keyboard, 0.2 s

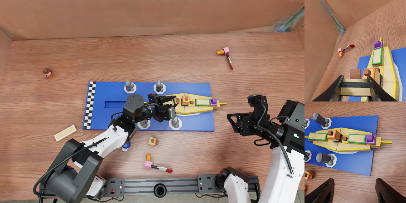R 294 679 200, -34 76 55, 94 31 16, 52. L 82 723 276, 89 21 42, 23 59 -77, 31. Camera 909, 0 93 36, 100 0 0

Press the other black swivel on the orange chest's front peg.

R> a16 r3 w6 q3 j2 x1 L> a18 r9 w7 i3 l2 x13
